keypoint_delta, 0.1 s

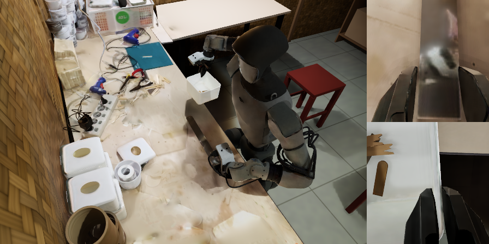R 90 758 1027, -23 97 -11, -42 0 91, 6. L 138 845 566, -26 70 66, 93 -1 38, 32. Camera 855, 0 73 68, 100 0 0

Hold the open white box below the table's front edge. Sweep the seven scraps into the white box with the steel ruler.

R440503489498500504504501495 L499501500469500489528500513
